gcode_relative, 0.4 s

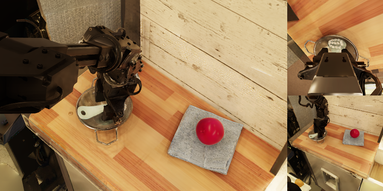R 309 133 33, -8 26 -96, -48 -86 -19, 30. Camera 39 -183 610, 46 39 -80, 65 -76 0

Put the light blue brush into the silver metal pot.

G91 G1 X3.0 Y-4.4 Z11.4 A0.0 B-0.2 C-0.1 S30.8
